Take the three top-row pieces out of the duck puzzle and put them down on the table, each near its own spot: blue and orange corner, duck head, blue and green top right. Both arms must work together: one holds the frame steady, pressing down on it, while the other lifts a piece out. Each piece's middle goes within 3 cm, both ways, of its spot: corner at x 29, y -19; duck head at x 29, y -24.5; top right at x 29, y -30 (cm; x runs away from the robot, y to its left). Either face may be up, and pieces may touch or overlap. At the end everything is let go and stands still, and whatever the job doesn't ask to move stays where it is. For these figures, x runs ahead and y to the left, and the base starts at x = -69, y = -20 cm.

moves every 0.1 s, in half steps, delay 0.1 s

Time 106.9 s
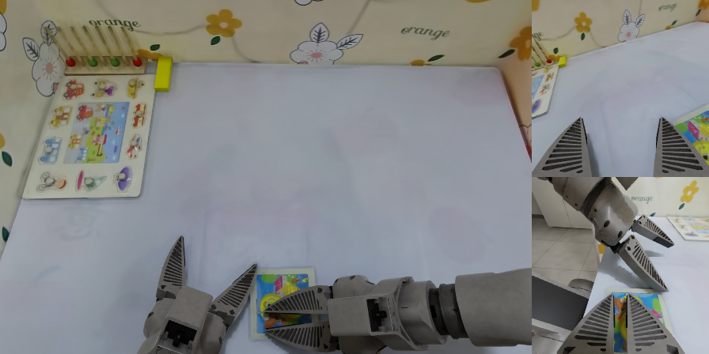C565 R500643253423564499495496600020e600567179 L480643279516559579593517468119e414602150 E500530

R502504498 L499512492
R502504498 L499512492
L497512494
L497512494
L499512492
L499512492
L499512494
L497512494
L497512492
L499512492
R500502498 L499512494
L497512494
L497512492
L499512492
L499512494
L497512494
L497512492
L499512492
L499512494
L497512494
L497512492
L499512492
L499512494
L497512494
R500500498 L497512492
R499500496 L499512492
L499512494
L497512494
L497512492
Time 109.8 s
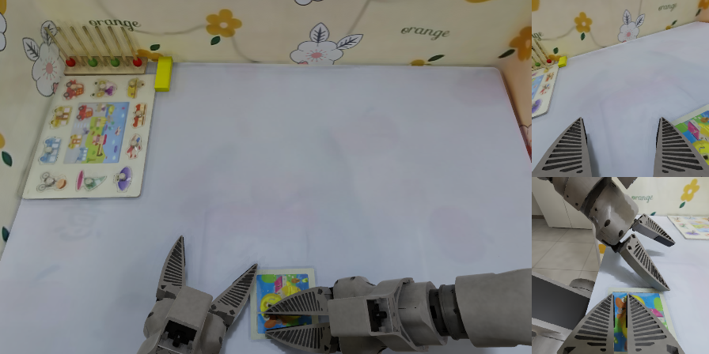C565 R500643252423564499496497600020e600567179 L480643279516559579593517468119e414602150 E500530

L499512492
L499512494
L497512494
L497512494
L499512492
L499512492
L497512494
L497512494
L499512492
L499512492
R500502502496500499500 L497512494
R501502504494500499500 L497512494
R500502502492500499500 L499512492
R502502502490500499500 L499512492
R503502504490500499500 L497512494
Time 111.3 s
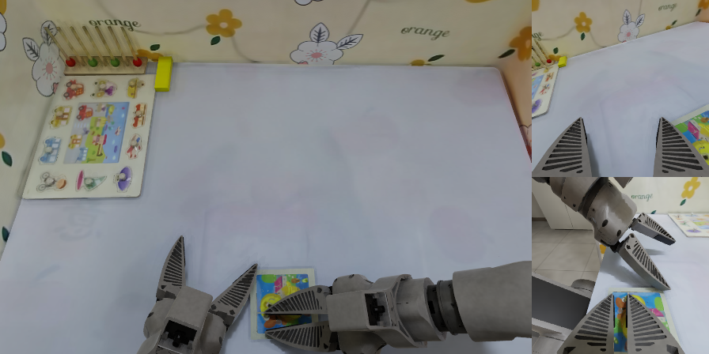C565 R500643252423564496496501600020e599567180 L480643279516559579593517468119e414602150 E500530

R503502504492500499500 L497512494
R503502504494500499500 L499512492
R503504504494500499500 L499512492
R503504504 L497512494
